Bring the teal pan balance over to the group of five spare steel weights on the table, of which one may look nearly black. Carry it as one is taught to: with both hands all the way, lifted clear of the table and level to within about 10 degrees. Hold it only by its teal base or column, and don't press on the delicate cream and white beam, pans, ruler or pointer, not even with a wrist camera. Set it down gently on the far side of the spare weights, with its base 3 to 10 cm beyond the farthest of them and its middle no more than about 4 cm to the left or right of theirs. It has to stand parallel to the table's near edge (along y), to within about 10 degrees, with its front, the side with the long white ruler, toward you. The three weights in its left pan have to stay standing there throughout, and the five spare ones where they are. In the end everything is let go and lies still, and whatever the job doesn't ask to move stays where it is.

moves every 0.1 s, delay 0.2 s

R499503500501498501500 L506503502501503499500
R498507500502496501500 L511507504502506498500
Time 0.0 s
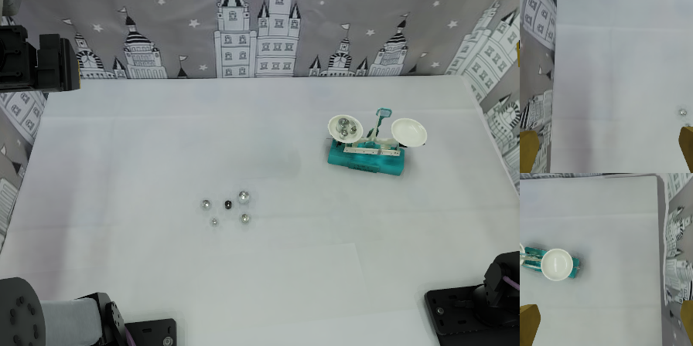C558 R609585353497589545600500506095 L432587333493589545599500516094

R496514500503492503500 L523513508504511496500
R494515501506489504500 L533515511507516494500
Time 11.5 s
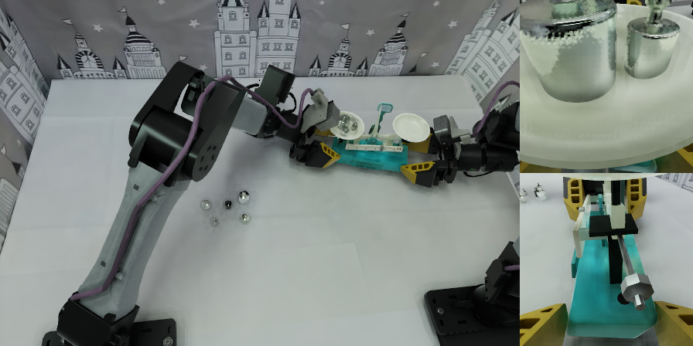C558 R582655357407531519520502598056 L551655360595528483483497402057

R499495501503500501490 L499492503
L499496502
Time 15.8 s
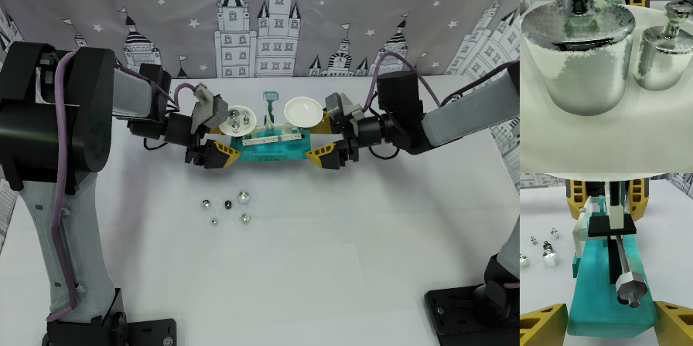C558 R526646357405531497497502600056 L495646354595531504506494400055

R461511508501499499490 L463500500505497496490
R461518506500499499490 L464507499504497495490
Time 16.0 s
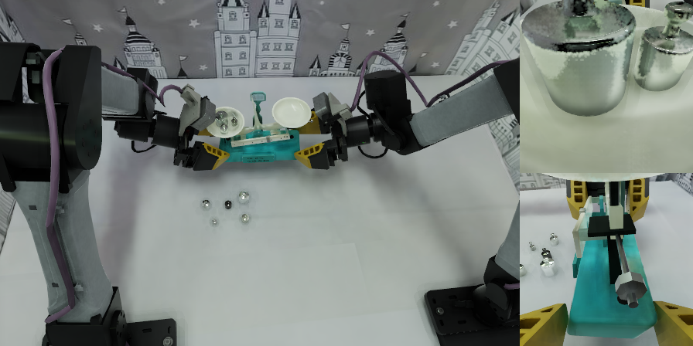C558 R521646357405531495495501600056 L490646353595532505507495400055

R468526505 L471515498502498495490
R474530504498501498490 L476519498502499494490
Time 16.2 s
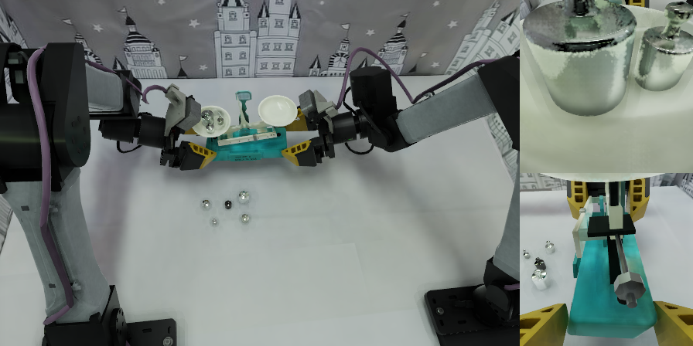C558 R514647358405530493492500600056 L484646353594532508510496401055

R483523504498502498490 L486512500502500494490
R489522505499503498490 L491511501503500495490
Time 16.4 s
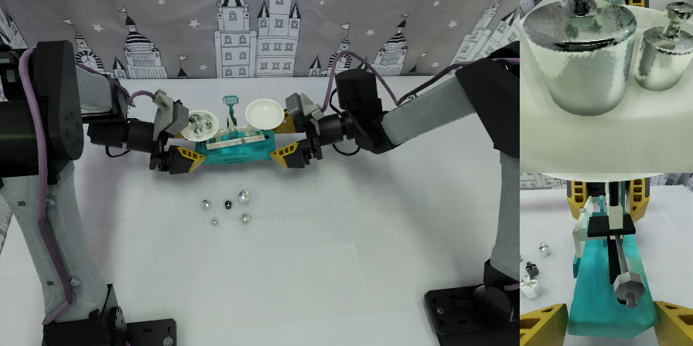C558 R510650358405530491490501600056 L479650352594532509511495401055

R492522505499503498490 L495510501503500495490
R493523505499503498490 L496510501502500495490
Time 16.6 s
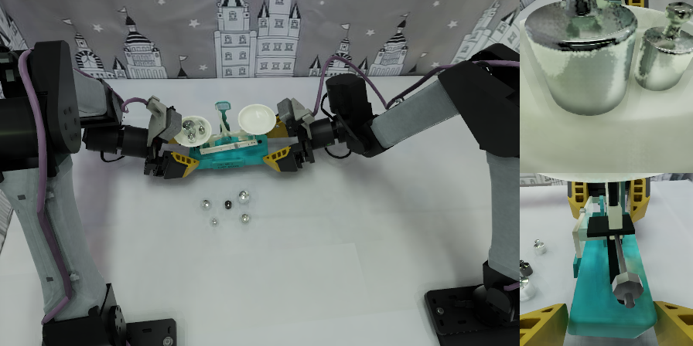C558 R508653357405531490490501599056 L477652352594532509511495401055

R495524505498503498490 L497512501502500495490
R497522505498504498490 L500510501502500495490
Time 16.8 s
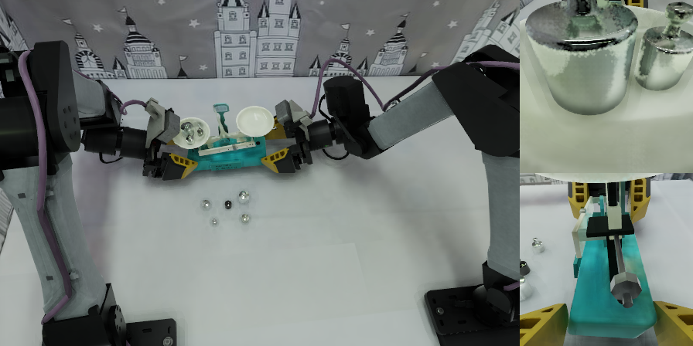C558 R507654357405530489489501599056 L476654352594532510512496401055

R498521505499504498490 L501509502502500495490
R499520505499504498490 L501508502502500495490
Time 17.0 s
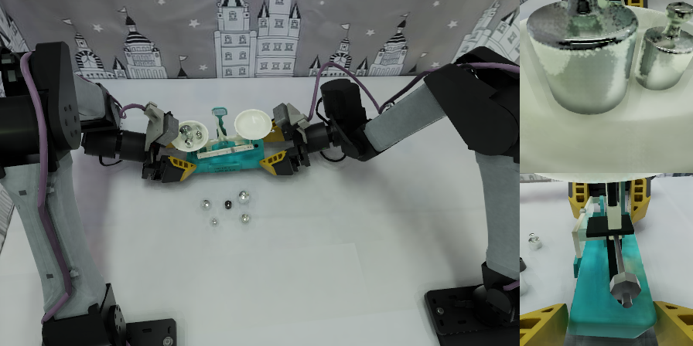C558 R507656357405530489489501599056 L476656352594532509512495401055

R499521505498504498490 L501509501502500495490
R499521505498504497490 L501509502502500495490
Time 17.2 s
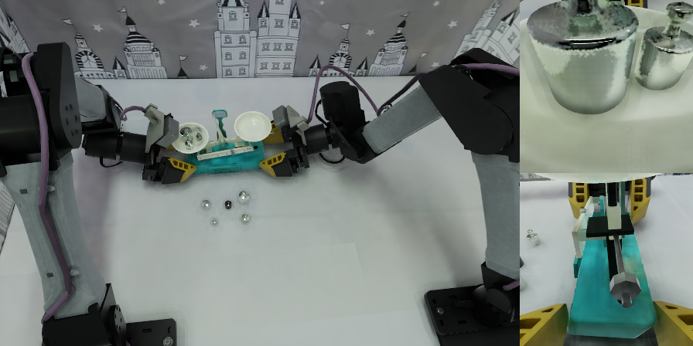C558 R507658357405530489489501599056 L476658352594532509511495401055

R499520505498504497490 L501508502502500495490
R499519505498504497490 L501508502502500495490
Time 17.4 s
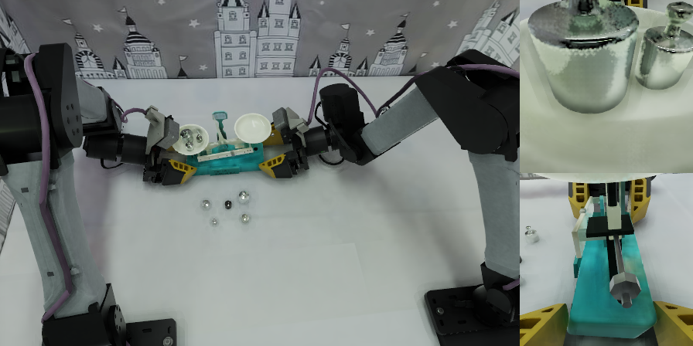C558 R507659357405529489489501599056 L476658352594532509511495401055

R499519505498504497490 L501508502502500495490
R499518504499504496490 L501508502503500495490
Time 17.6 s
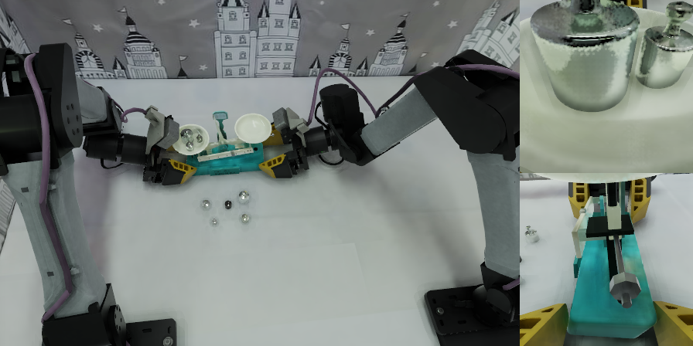C558 R507659357405529489489501599056 L476658352594532509511495401055

R499518504499504496490 L501508501503500495490
R499518504499504496490 L501508502503500495490
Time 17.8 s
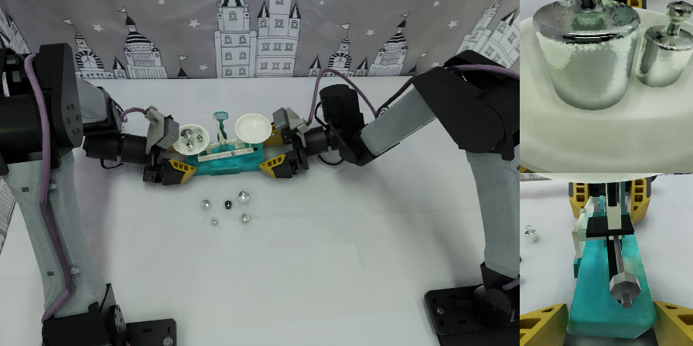C558 R507659358405529489489502599056 L476658352595531509511494401055

R499518504499504496490 L501508501503500495490
R499518504499504496490 L501508501503500496490
R499518504499504496490 L501508502503500496490
R499518504499504496490 L501508501503500496490
R499517504498505496490 L501508501503500496490
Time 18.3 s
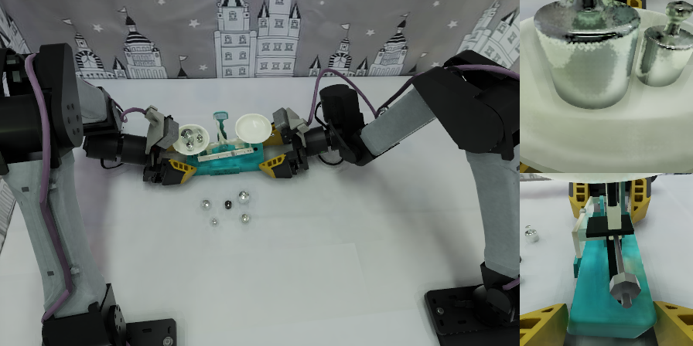C558 R507659358405528488488501599056 L476658352595531509511494401055

R499517504498505496490 L501508501503500496490
R499517504498505496490 L501508501503500496490
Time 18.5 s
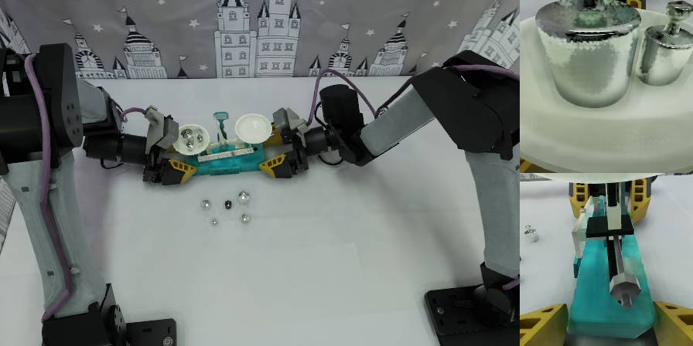C558 R507659358405528488488501599056 L476658352595531509512494401055

R499517504498505496490 L501508501503500496490
R499517504498505496490 L501508501503500496490
R499517504498505495490 L501508501502500497490
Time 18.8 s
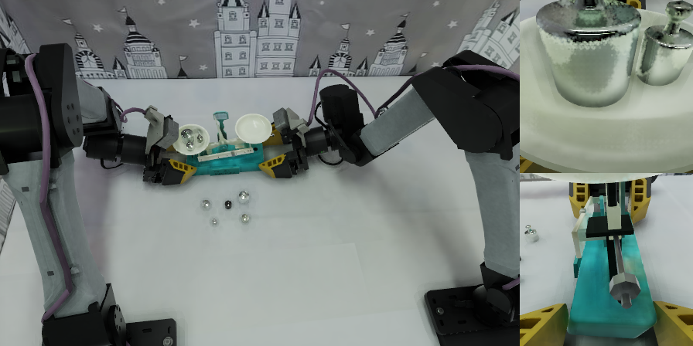C558 R507659358405528488488501599056 L476658352595530509511494401055

R499517504498505495490 L501508501
R499517504497505495490 L501508502
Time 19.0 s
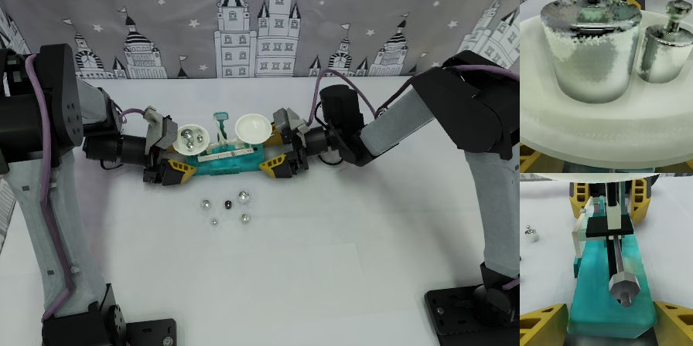C558 R507659358405528488488500599056 L476658352595529510512495401055

R499517504497505495490 L501508502
R499517504497505495490 L501508502
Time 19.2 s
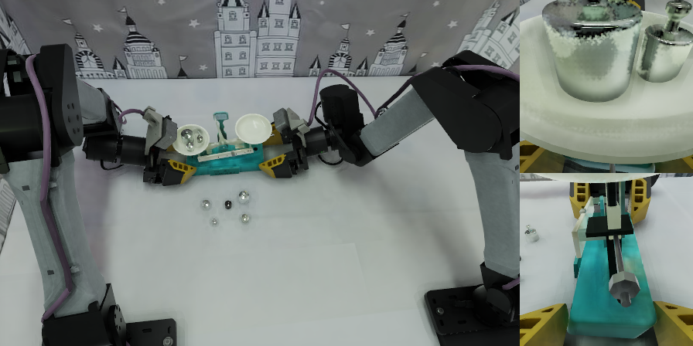C558 R507659358405528488488500599056 L476658352595528510512495401055

R500509502498503497514 L500504501501500501514
R500500500499500500500 L499500500500500502500
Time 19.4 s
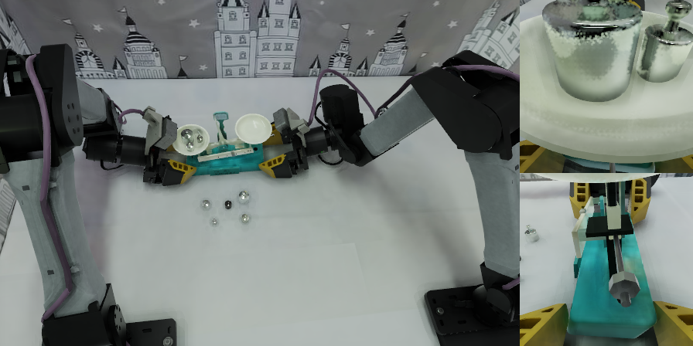C558 R507659358405528488488500599056 L476658352595528510512495401055

R500499500499500500512 L499499500499500502513
R500497505500503499500 L500497497496500502500
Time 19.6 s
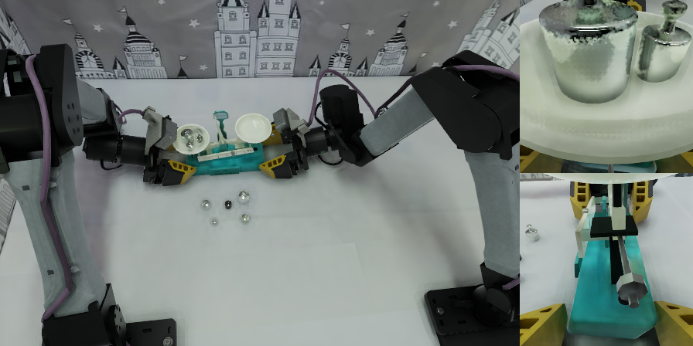C558 R507659356405527486485501599068 L476658353595528510511498401067

R501496507500504499513 L499495497495500501514
R502495507499505498513 L498494497495500501513
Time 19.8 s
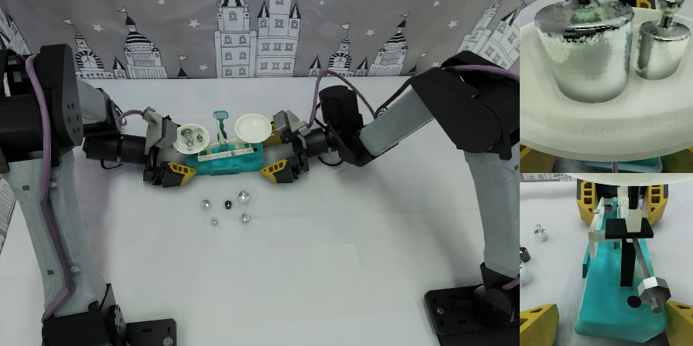C558 R507659356405527485484500599069 L476658353595528510511498401069

R507491510500506498515 L492490495495500503515
R513486513501507498508 L488487493494500505509
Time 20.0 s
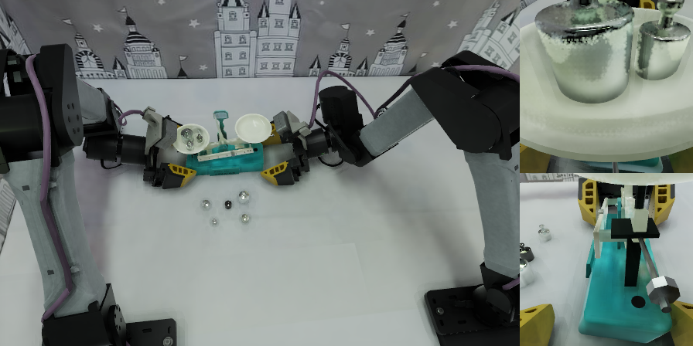C558 R507659355405526482482501598081 L476658354595529511511500401081

R521479516501508498509 L479481491493499507509
R526473518501508498505 L473475490493499508505
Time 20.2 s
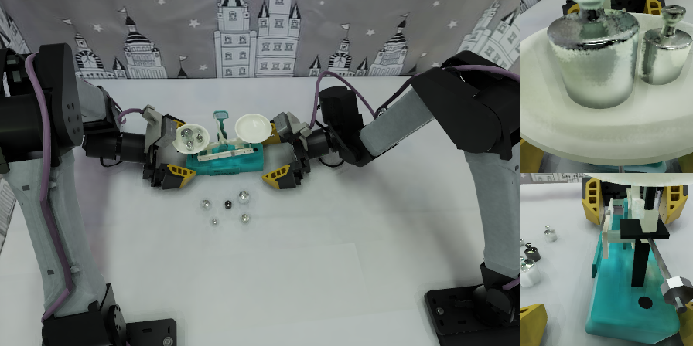C558 R508659353406527481480502598089 L475657354595529510511500401089

R529468520502508498500 L472471489492500509500
R528467520502508498500 L473470486491501510500
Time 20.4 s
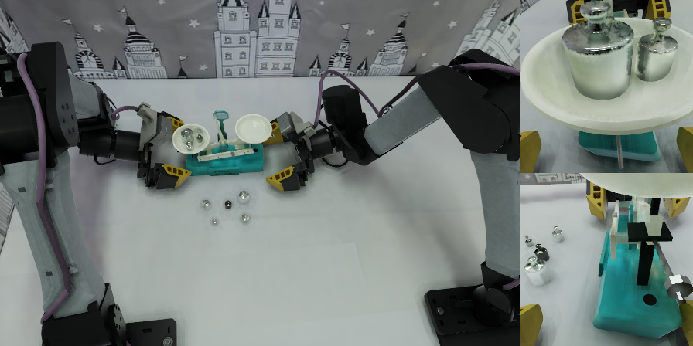C558 R511656353406526480480503598094 L471654354594532512512501401093

R524471517502507498500 L480472484490501509500
R520476514501507497500 L485475482489501508500
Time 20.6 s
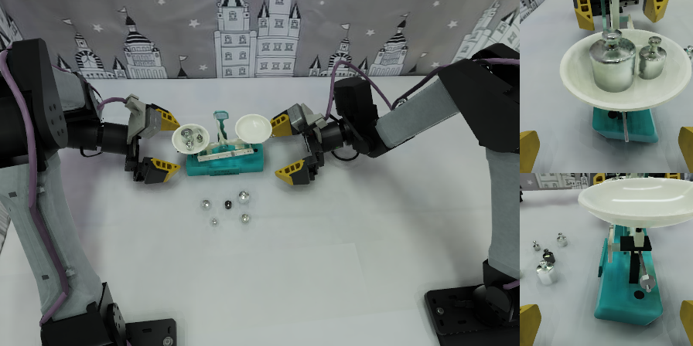C558 R515650355405526481481502598094 L466650355593536513513503401093

R514487512500507496500 L491483484489501505500
R509493511500508496500 L495490486490501504500
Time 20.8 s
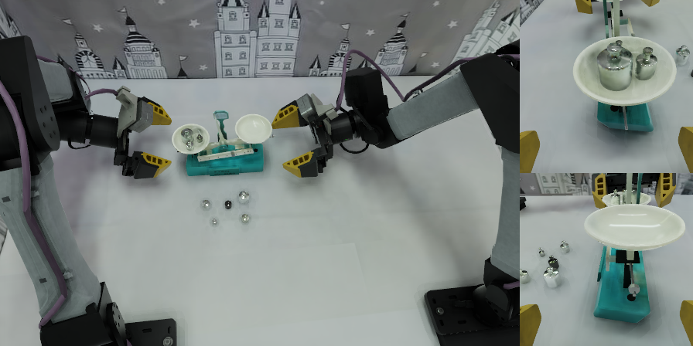C558 R517646356405525481481501598094 L464646354591539513512503401093

R506497512500508496500 L498495487490501502500
R505497513501508497500 L499496488491500502500
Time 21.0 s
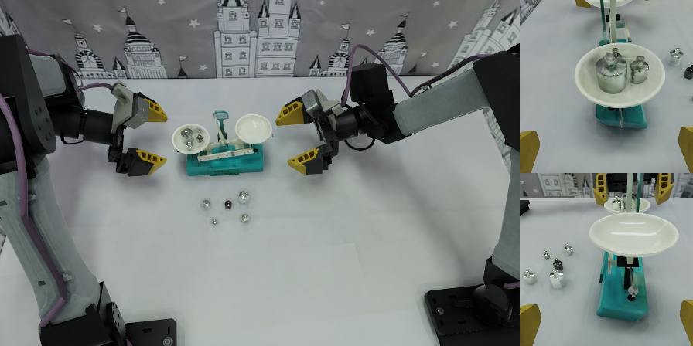C558 R518645356405525481480502598094 L463645354591541512512502401093

R505496514502508497500 L499496489492500502500
R505496514502508497500 L499496490492500502500
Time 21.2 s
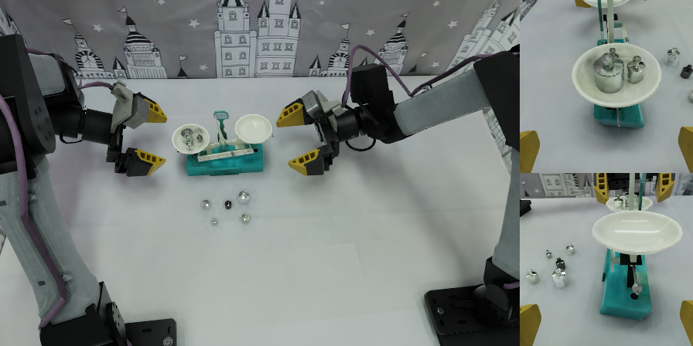C558 R518645355405525480480503598094 L463645353591541511511501401093

R505496515502508497500 L499496490492499502500
R505496515502508497500 L499496490492499501500
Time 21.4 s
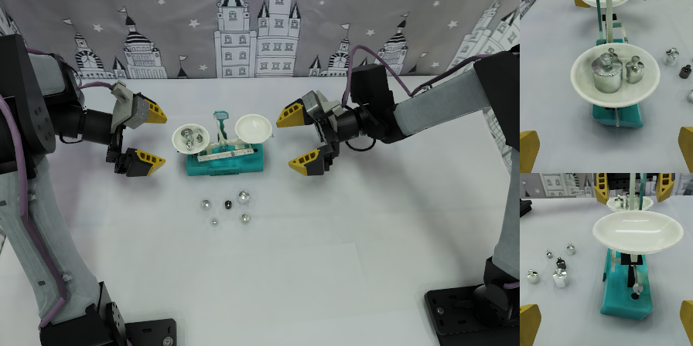C558 R518645355405525480480503598094 L463645353591541511511501401093

R505496515502508497500 L499496491492499501500
R504495516502509497500 L499496491492499501500
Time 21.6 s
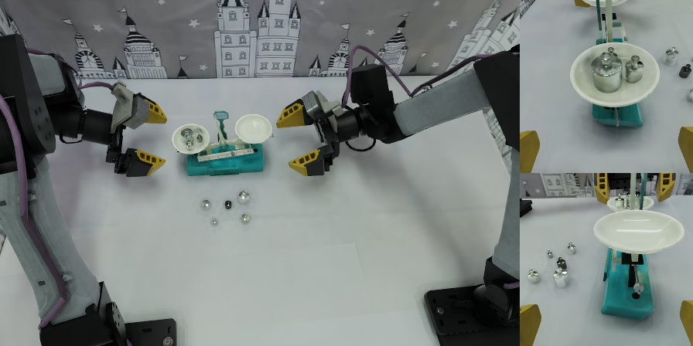C558 R519645355405525480480503598094 L463645353591541511511501401093

R504495516502509497500 L499496490492499501500
R504495516502509497500 L499496490492499501500
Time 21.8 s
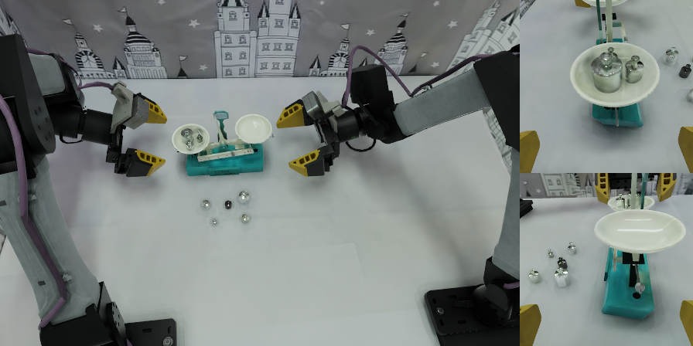C558 R519645355405525480480503598094 L463645353591541511511501401093

R504495516503509497500 L499496490492499501500
R504495516503509497500 L499496490492499501500
R504495516503509497500 L499496491492499501500
R504495516502509497500 L499496491493499501500
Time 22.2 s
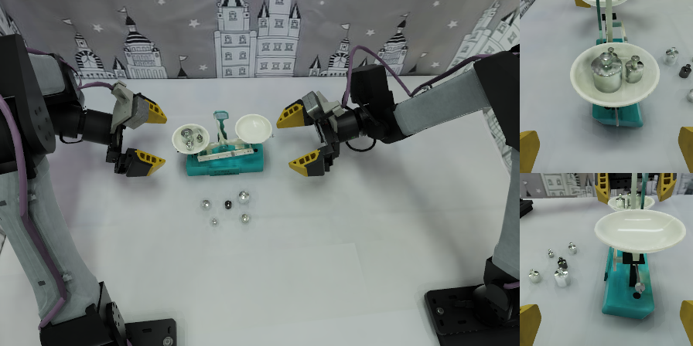C558 R519645355405525480480503598094 L463645353590541510511501401093

R504495516502509497500 L499497493494499501500
R504496516503508497500 L499499494494499501500
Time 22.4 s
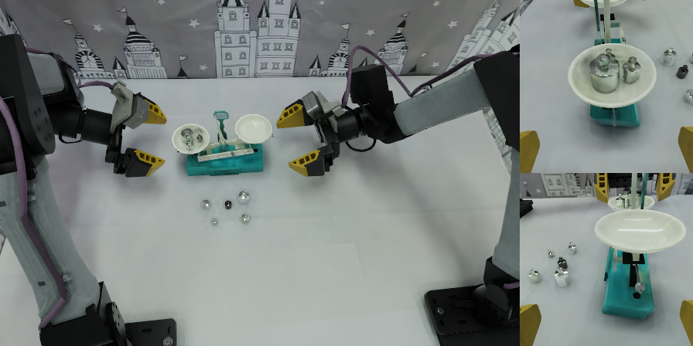C558 R519645355405525480480503598094 L462644352590542510511500401093

R504497516502508497500 L500500494494499500500
R503498515502508497500 L500499494495499500500
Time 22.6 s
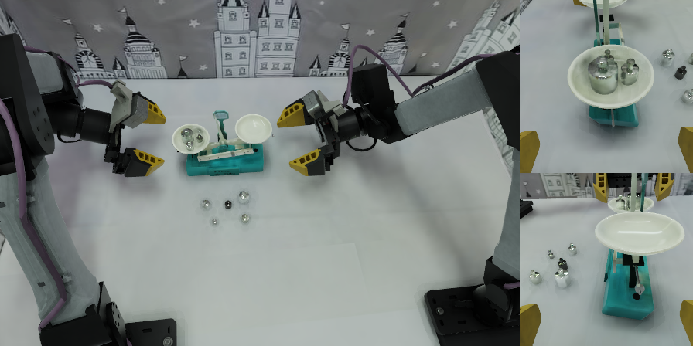C558 R519645355405525480480503598094 L462644352590542510511499401093

R503498515502508497500 L500499495495499500500
R503498515502508497500 L500500495495499500500
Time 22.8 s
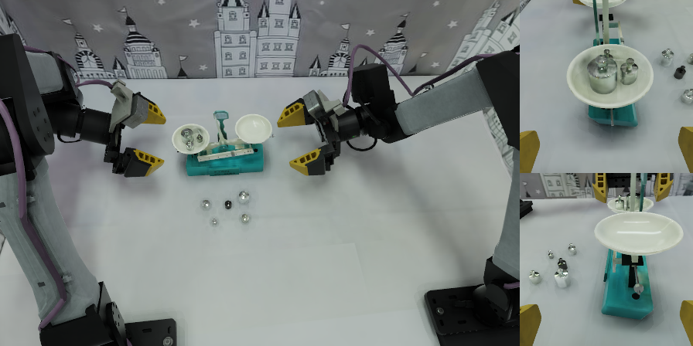C558 R519645355405525480480503598094 L462644352590542510511499401093

R503498515502508497500 L500499495495499500500
R503498515502508497500 L500499495495499500500
R503498515502508497500 L500500495495499500500
R503498515502508497500 L500500495495499500500
R502498513503507497500 L500499495495499500500
R501499510502506498500 L500499495495499500500
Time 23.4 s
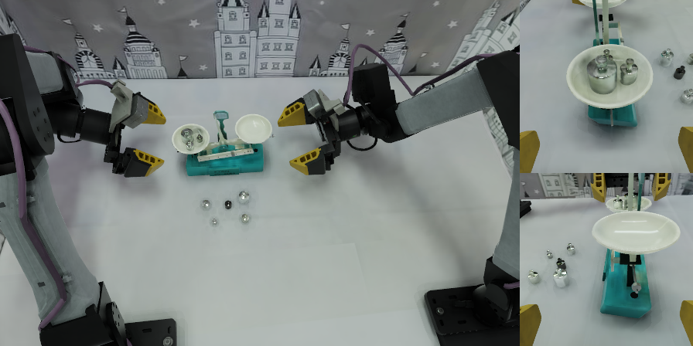C558 R519644356405526482482503598094 L462644352590542510511499401093

R500500506502503499500 L500500495495499500500
R500502504 L500500495495499500500
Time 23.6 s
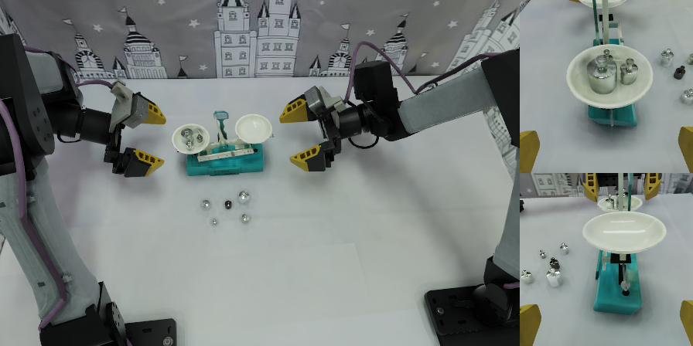C558 R520644358405527485485502599094 L462644352590542509511499401093

R500502503 L500500495495499500500
R500502503 L500500495495499500500
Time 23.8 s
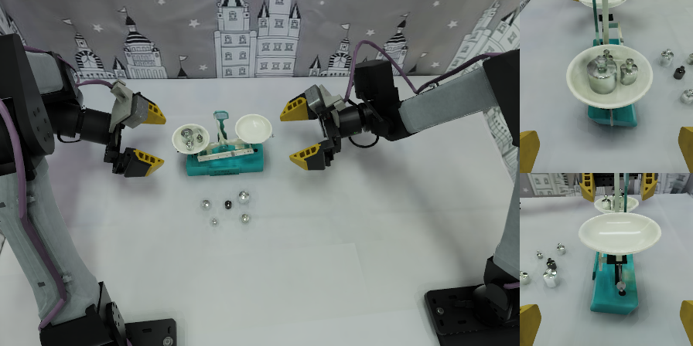C558 R520644358405527486486502599094 L462644352590542509511499401093

R500502503 L500500495496500500500
R500502503 L500500495496500500500
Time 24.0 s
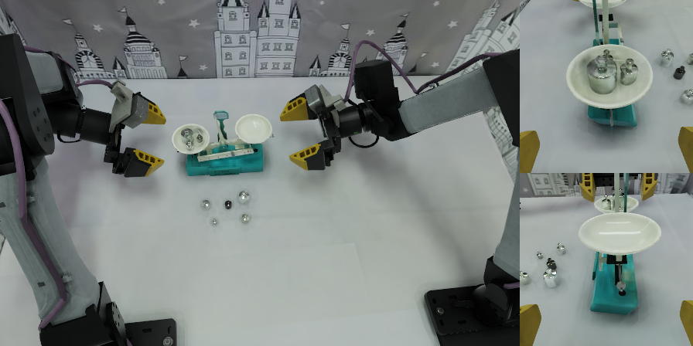C558 R520644358405527486486502599094 L462644352590542509511498401093

R500502503 L500500496
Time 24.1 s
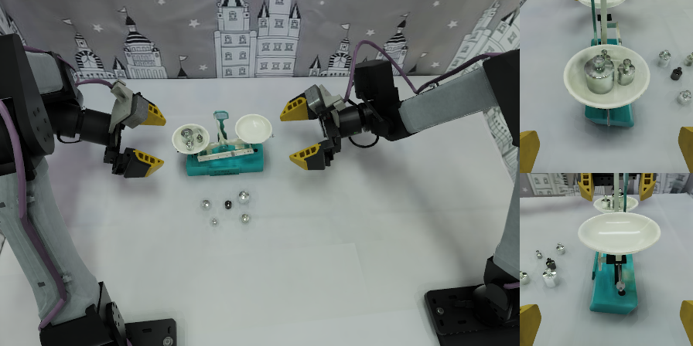C558 R520644358405527486486501599094 L462644351590543509511497401093

done
